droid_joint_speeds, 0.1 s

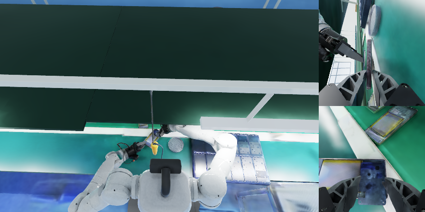R joints -18 -57 -6 -87 83 39 8, 447 40 56, 12 58 -80, 82 -51 -25, 44. L joints -64 43 99 -104 61 -34 9, 354 139 60, 59 -77 -24, -21 14 -97, 8. Camera -121 19 1244, 57 2 -82, 4 -100 0

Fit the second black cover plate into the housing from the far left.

[-0.02, -0.05, 0.02, 0.06, -0.03, 0.03, 0.04, 1.00, 0.00, 0.00, 0.00, 0.00, 0.00, 0.00, 0.00, 1.00]
